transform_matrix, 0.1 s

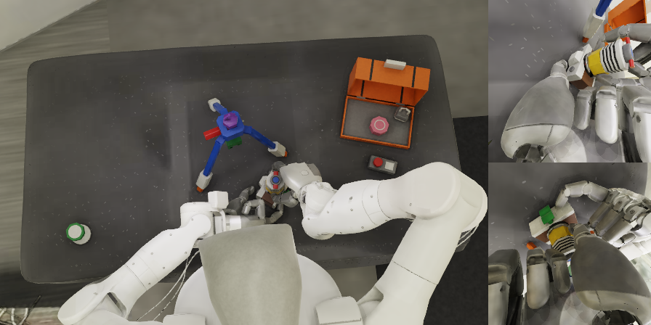R 372 -87 62, 1 33 -94, -97 24 8, 43, tips -50 -72 197, -50 -126 197, -23 -77 97, -4 -81 91, 15 -88 82. L 356 -56 32, 77 -56 -31, -59 -81 2, 72, tips -54 58 200, -53 143 199, -21 75 100, -1 76 94, 18 83 84. Camera 75 26 1538, 24 -2 -97, -10 -100 0
right matrix: -0.249 -0.969 0.007 0.372 -0.913 0.237 0.331 -0.087 -0.323 0.076 -0.943 0.062; gripper: 0.043; thumb: -0.050 -0.072 0.197; index: -0.050 -0.126 0.197; middle: -0.023 -0.077 0.097; ring: -0.004 -0.081 0.091; little: 0.015 -0.088 0.082
left matrix: 0.261 -0.586 0.767 0.356 -0.167 -0.810 -0.562 -0.056 0.951 0.019 -0.310 0.032; gripper: 0.072; thumb: -0.054 0.058 0.200; index: -0.053 0.143 0.199; middle: -0.021 0.075 0.100; ring: -0.001 0.076 0.094; little: 0.018 0.083 0.084

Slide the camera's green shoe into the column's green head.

right matrix: -0.251 -0.968 0.015 0.375 -0.910 0.242 0.336 -0.087 -0.329 0.071 -0.942 0.077; gripper: 0.032; thumb: -0.050 -0.072 0.198; index: -0.049 -0.126 0.197
left matrix: 0.266 -0.589 0.763 0.345 -0.174 -0.808 -0.563 -0.048 0.948 0.017 -0.317 0.034; gripper: 0.075; index: -0.052 0.142 0.199
